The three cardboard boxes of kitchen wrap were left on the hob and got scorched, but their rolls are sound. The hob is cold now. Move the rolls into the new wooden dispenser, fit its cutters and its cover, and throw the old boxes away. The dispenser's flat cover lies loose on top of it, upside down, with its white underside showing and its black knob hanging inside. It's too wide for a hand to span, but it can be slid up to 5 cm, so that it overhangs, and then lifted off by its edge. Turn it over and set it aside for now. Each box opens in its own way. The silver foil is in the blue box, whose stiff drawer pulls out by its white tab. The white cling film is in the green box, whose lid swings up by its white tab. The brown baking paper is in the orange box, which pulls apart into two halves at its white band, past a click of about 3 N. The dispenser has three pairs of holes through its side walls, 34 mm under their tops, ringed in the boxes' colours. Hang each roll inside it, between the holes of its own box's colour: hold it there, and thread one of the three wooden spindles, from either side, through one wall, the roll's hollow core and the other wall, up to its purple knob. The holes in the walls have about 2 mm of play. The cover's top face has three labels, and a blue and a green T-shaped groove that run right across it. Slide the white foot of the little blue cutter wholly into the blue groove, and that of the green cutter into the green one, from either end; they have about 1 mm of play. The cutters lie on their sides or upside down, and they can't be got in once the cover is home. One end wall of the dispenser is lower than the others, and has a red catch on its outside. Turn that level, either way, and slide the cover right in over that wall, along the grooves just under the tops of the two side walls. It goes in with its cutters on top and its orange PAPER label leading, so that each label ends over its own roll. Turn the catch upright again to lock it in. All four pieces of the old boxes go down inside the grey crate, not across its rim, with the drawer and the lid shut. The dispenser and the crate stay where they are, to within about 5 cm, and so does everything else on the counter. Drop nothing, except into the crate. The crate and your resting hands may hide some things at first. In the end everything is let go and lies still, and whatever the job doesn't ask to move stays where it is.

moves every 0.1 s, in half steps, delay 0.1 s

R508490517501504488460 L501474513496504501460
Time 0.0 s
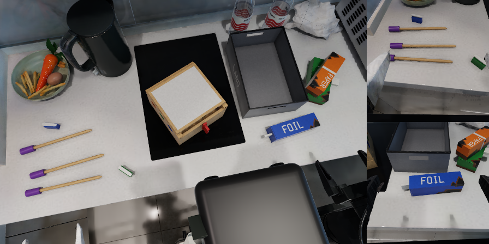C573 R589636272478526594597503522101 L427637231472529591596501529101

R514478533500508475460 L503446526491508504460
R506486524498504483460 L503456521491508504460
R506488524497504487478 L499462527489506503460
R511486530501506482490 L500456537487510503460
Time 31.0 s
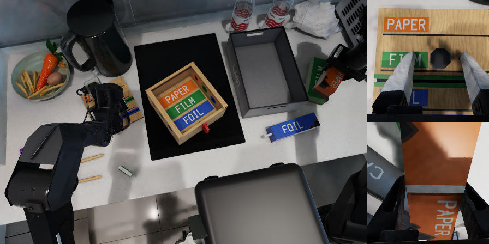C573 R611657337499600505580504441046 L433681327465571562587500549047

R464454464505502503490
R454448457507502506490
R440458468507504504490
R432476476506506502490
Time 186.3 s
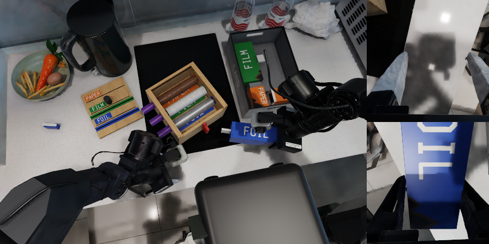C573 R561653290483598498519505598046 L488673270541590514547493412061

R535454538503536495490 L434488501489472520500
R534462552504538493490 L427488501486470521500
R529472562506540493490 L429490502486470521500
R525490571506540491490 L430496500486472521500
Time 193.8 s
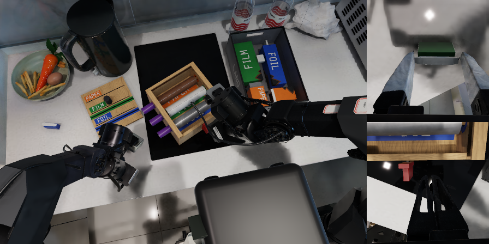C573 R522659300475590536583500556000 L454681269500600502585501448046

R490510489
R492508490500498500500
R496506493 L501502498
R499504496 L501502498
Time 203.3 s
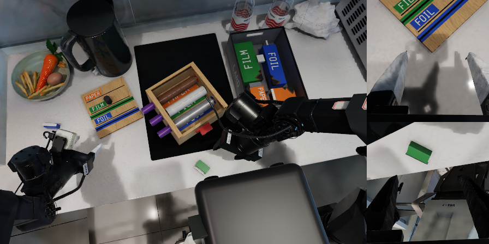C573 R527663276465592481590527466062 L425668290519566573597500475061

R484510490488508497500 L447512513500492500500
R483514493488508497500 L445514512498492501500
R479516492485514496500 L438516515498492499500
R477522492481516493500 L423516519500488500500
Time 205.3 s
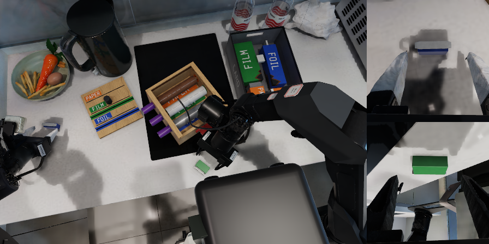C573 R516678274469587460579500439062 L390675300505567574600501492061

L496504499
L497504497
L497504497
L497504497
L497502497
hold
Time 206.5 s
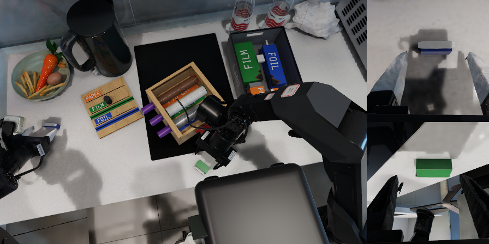C573 R514679274468587462578501438062 L388677301505567574600500494061

R497520487498500499500 L506516516
R499516489 L507510514
R499516489 L504508516
R496514491 L504508518
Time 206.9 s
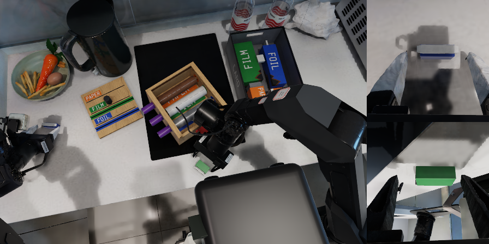C573 R513682272468586461578501438062 L389679303504567574600500495061

R498514491 L504510516
R498514491 L504510516
R500512494 L503508511
R499506496500500500460 L504502509502502501460
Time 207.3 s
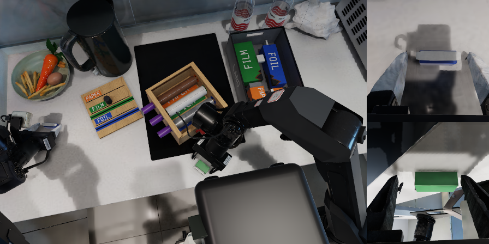C573 R512685271468586461578501438062 L389681305504567574600500494061

R501502496500500500460 L503500505502500501460
R501502496500500500460 L503498505502500501460
R502500499500500500460 L503498503502502501460
R502500499500500500460 L503498503500502500460
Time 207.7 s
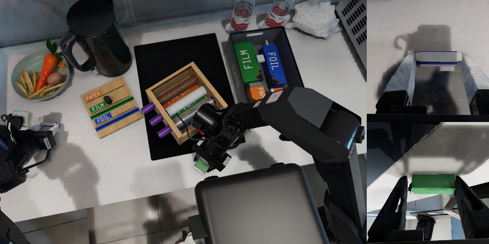C573 R512685271468586461578501437042 L389681305504567574600500495043

R502502499501500498460 L503500503500500500460
R502500499 L503498503
hold
hold
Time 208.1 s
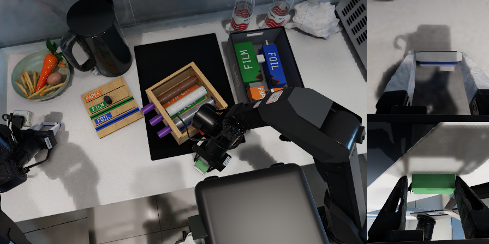C573 R512685271468587461578501437042 L389681306504567574600500494043

hold
R502476501504498501490
R503450503508496502490
R503446511521492508490
R503458519532488513490
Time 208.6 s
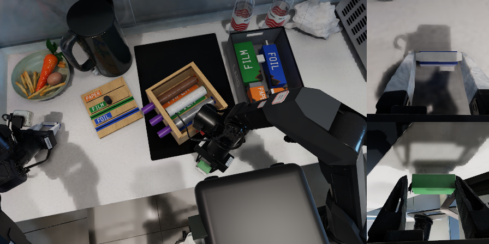C573 R514680272470589466580504440042 L389681306504567574600500494043

R505472520534486513490 L500476485
R507480519535486509490 L499454471
R508480517531490508490 L524454465497506505490
R507480512525492509490 L550468468492512508490
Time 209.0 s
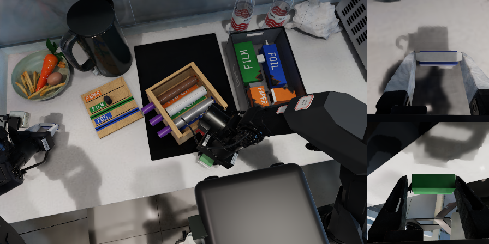C573 R516676276467593485584522451042 L390675302504567574600501494043

R507482514523492508490 L568482469488516507490
R507482514523492506490 L575488475488518507490
R506480516523492506490 L576490479488516507490
R506478516523492506490 L579494482486516507490
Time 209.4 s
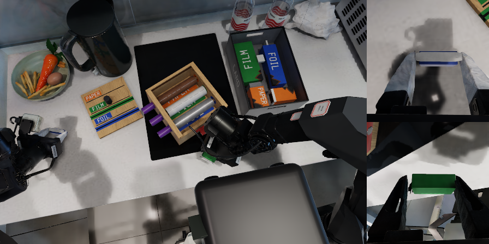C573 R518673279465594498586532460042 L404674297507574567598505483043

R503484511515496504490 L555496488491512504490
R503484511515496504490 L555494488493514504490
R506482516520494503490 L563498482488514507490
R507476519524494504490 L582498480486518507490
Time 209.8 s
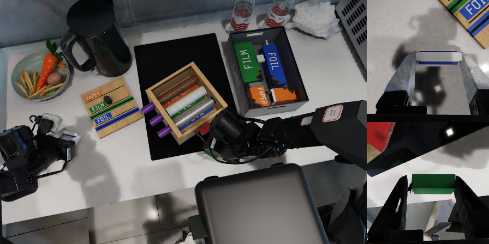C573 R520671282464593509587537467042 L415674294509579560596508475043

R503482513515496506490 L555496488493514504490
R503482513515494504490 L556496486493514504490
R507482519520492503490 L563500480488514507490
R508476523524492504490 L580498478486518507490
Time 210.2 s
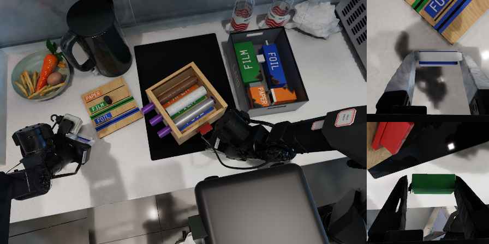C573 R521668285462591519588541477042 L427674292511584553593510466043

R504482516515496504490 L556496486491514504490
R504482518516496502490 L555496488491514504490
R508480523520494501490 L562498484488514507490
R510476525522494502490 L579494484488518507490
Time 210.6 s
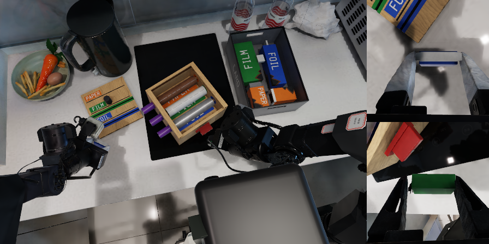C573 R523665288461588529589544486042 L439674287511589544589510456043

R506482518516496502490 L554494492493512504490
R505482520516496502490 L554494492493512504490
R510480525520494501490 L561498487490514508490
R513476530523494500490 L579498484488518507490
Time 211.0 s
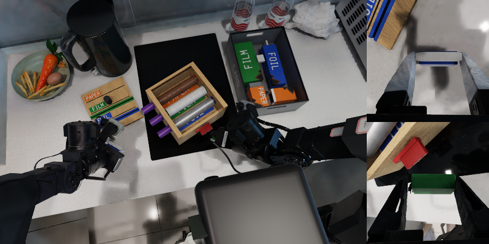C573 R525662292460583538589545496042 L450673285510592538585512448043

R509482521515496500490 L554498490491512504490
R509480521515496500490 L555500488491514504490
R512478526521496497490 L562500485488514507490
R515474531523496498490 L577500481486518507490
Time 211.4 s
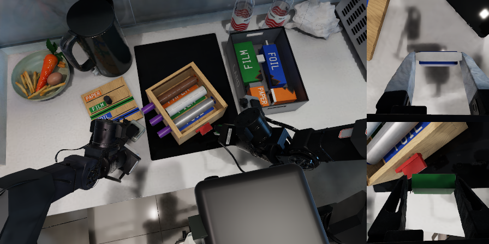C573 R527659296461579547591542505042 L462673282509595530579511440043

R509480519515496500490 L555502488491514504490
R515482523515498498490 L553502487491514504490
R518480527520496495490 L560502483488514507490
R522476533522496494490 L577500481485518508490
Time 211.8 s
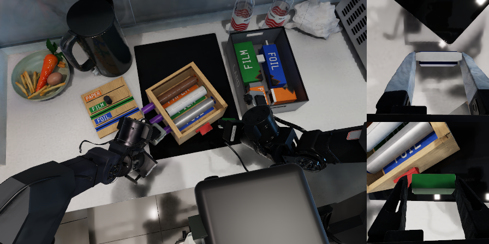C573 R530656301462574555592537513042 L473673280508597522573509433043

R515482523515498498490 L555502488488512505490
R516484525515500498490 L555504488490512506490
R523484531520496493490 L560504483488514507490
R529482537523496492490 L577502481486518507490
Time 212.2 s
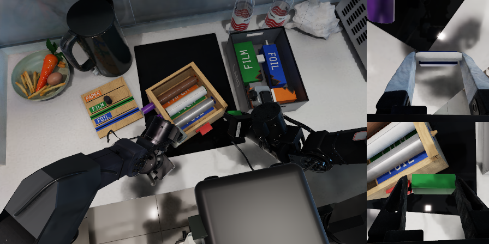C573 R534653305464569563593530521042 L485672277506599514567507426043

R520486524513500497490 L551504487490512506490
R525488530516500496490 L551504487490512508490
R534488542523496490490 L560504483485514508490
R537490541521496491490 L566502486488516505490
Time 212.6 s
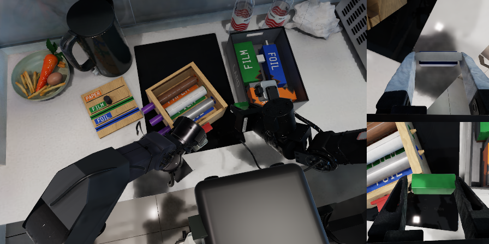C573 R539651312466562571594521526042 L496672274502600507560504420043

R541496540519496491490 L556514484488514505490
R543498540520496489490 L547520486490510508490
R542500538517498490490 L542520489492510506490
R530502527512498493490 L532518488493508504490
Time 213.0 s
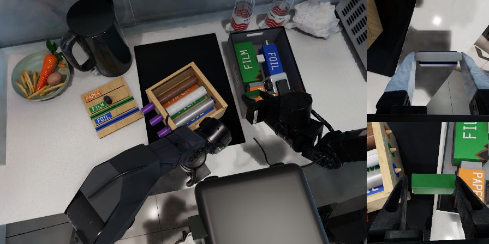C573 R547650319468555577594510532042 L506674272499600501554501416043

R526500519509500496490 L515522492495504503490
R519498515507498496490 L505524497
R515498512507498496490 L501526498
R511498511507498498490 L499522498
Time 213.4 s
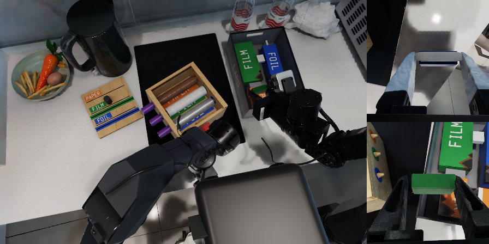C573 R551651322470552580594505533042 L508677272498600500552501415043

R512498509505498497490 L495520497
R512498509 L494520498
R510496509505500497490 L496520499
R510494509507498498490 L497520497
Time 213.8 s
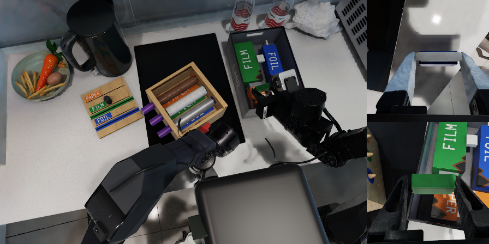C573 R554651323470551581594502533042 L508680271498600500553501415043

R505496505 L495514497498502501520
R501498504 L494508498498500501520
R499498504 L496504501498500499516
R499498504 L496502499
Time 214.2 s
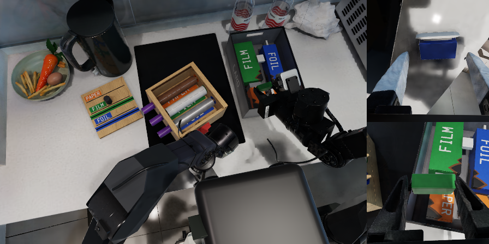C573 R555651324471550581594500534042 L508682271498600500552501415061

R499496504 L496502501
R498496501 L496502499
R498496501
hold
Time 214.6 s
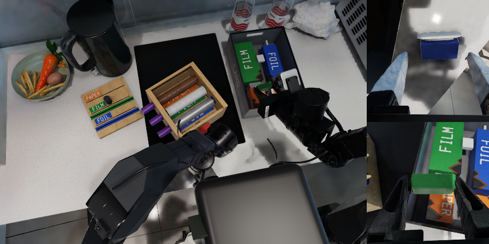C573 R554651324470550581594500534042 L508682271498600499552500415061

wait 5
L496472499
L494442500498500499500
L464422495491502487500
L439414494486502474500
L417430494489498472485
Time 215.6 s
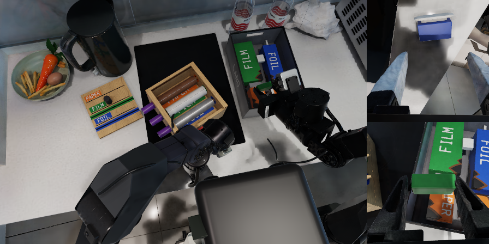C573 R554651324470550581594500534042 L502672269505599490549489413061

L420446497491498473485
L437462496494498478491
L443476520496496476500
L444486539497496474500
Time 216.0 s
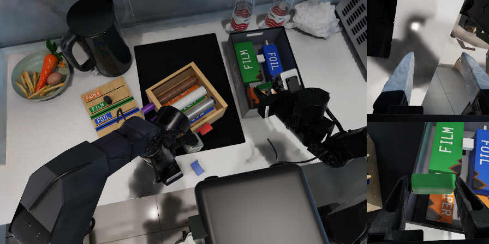C573 R554651324470550581594500534042 L489664268523596483544474414046

L441494549498494477500
L443496551503494480500
L444496553506492479500
L442498555506492479500
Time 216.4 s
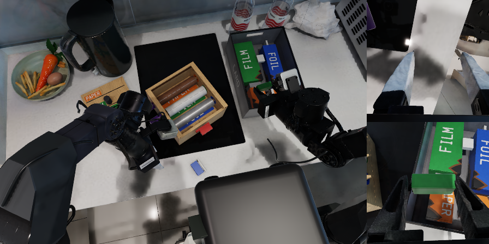C573 R554651324470550581594500534042 L478663277539591484541467415046

L459500539503494488500
L458498534507494489500
L453494537510496484500
L433494548513492483500
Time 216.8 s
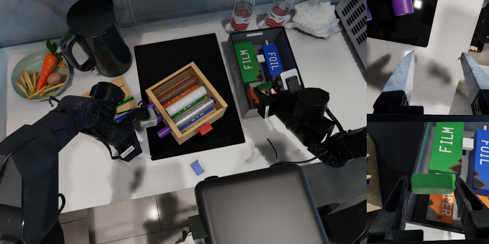C573 R554651324470550581594500534042 L470662284550586489539467414046

L453496535509492490500
L455498529510492492500
L449494534516496488500
L430496544518492488500
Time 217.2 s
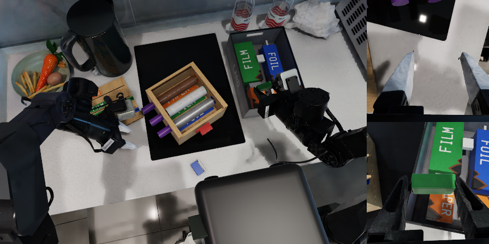C573 R554651324470550581594500534042 L460661290558582498538471412046

L451500530512492493500
L456504532512494495500
L452504541517494490500
L437508549519490491500
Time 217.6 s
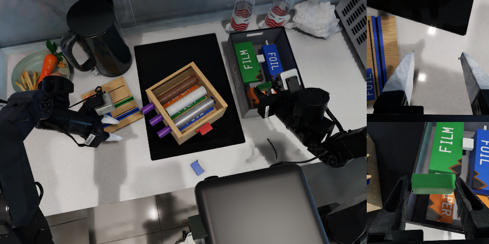C573 R554651324470550581594500534042 L450660297563577509540477411046

L454510533512494495500
L461514537514496495500
L457518546519494493500
L444524553519492493500
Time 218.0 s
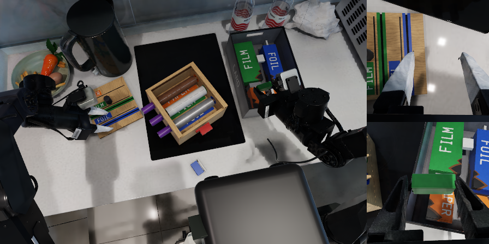C573 R554651324470550581594500534042 L442662305567572520543485411046

L462520535511494497500
L469526539511496497500
L474530545514496495500
L469532548515496498500
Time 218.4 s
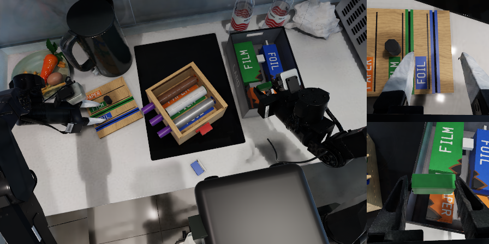C573 R554651324470550581594500534042 L435666313568567529545493411046

L474532535509496498500
L483520524507496498500
L489516520507498498500
L491516518
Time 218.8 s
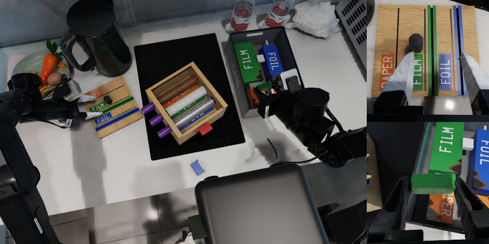C573 R554651324470550581594500534042 L431671318569564534547497412046

L491516518504498499500
L493514517
L493512512504498499500
L493512512
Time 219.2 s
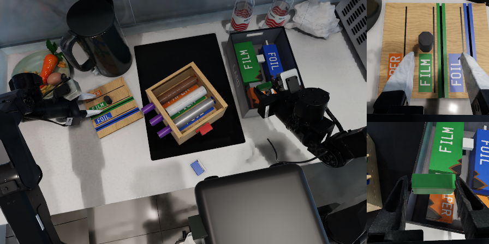C573 R554651324470550581594500534042 L430673321569563536547499412046

L493512512
L495512511502498499500
L498506508
L497502503
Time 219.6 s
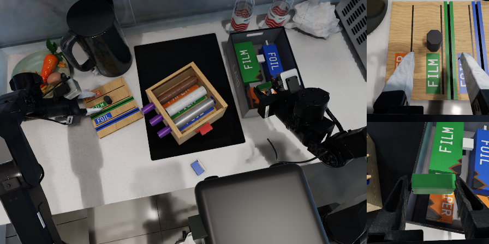C573 R554651324470550581594500534042 L429675323569562538548501412046

hold
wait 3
L512510507
L522518512
L528524512
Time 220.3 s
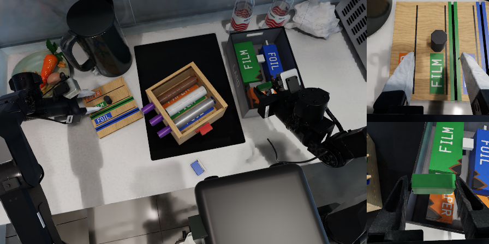C573 R554651324470550581594500534042 L429675325569561540549501413046

L527520507
L519518505
L515514506
L515514504
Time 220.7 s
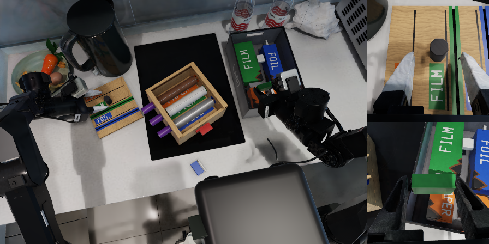C573 R554651324470550581594500534042 L433678326569561539549501413046

L515514504
L515514504
L517514505
L512510503
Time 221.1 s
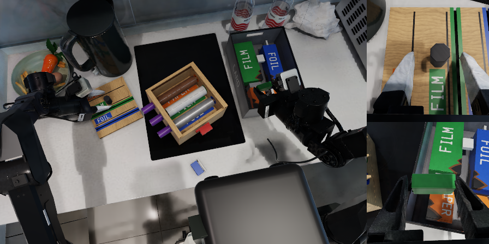C573 R554651324470550581594500534042 L435680327569561539549501413046

L508506500498502501460
L504502501499500502460
L504502501500500500468
L503500503502502501481
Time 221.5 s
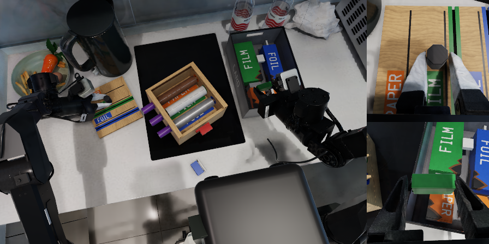C573 R554651324470550581594500534042 L435681327569561538549499413020

L504500501502502501481
L504500501500502500481
hold
hold
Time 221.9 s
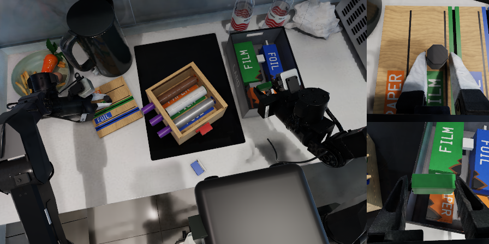C573 R554651324470550581594500534042 L436681327569561538548500413020

hold
hold
R492476498 L497470495501500502490
R485450496 L494440492
R459454491 L483424477505504505490
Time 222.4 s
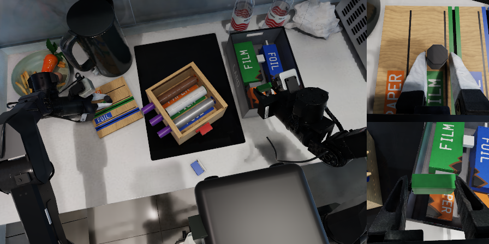C573 R554648323471552580594499534042 L436679326569563537548499412020

R437476487 L471420468511508507490
R425504478 L461424461511506507490
R446508484 L470448471505502503490
R446508486 L494448469503502503490
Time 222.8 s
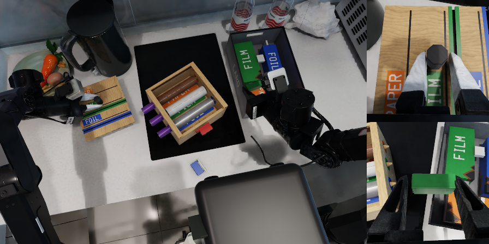C573 R542645320470550581594500535042 L431667320567564537542507410020

R438510483 L512442464507506506490
R421512477 L522430458507510506490
R446508484 L515444475507506504490
R450508487 L534460488
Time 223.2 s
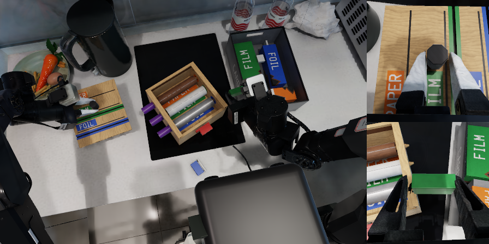C573 R531647317470550581594500535042 L434658313567565535537511408020

R444508485 L554468492500502500490
R427510478 L575462491501506498490
R446510484 L551466497
R448508486 L547464494505502497490
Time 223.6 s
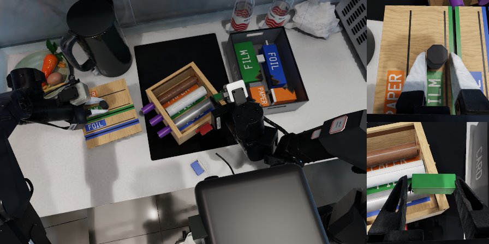C573 R520648314470550581594500535042 L445654312568565533534511407020

R440510484 L554468490
R427510478 L570464486501502496490
R447512482 L553466489
R458506487 L551476489501502496490
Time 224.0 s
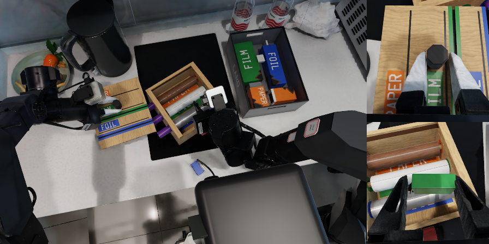C573 R509650311470550581594500535042 L456650310570564533534510407020

R464502488 L555488488495500495490
R464500488 L562492485493502494490
R470504490 L551490489497502495490
R481502493 L529490493
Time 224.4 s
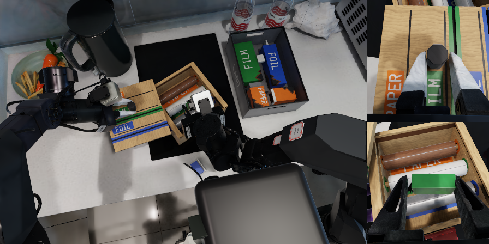C573 R503650310470550581594500535042 L466649308572563530534506406020

R492500498 L522494494497500495490
L522498495495498497490
L522500495
L518502496497500497490
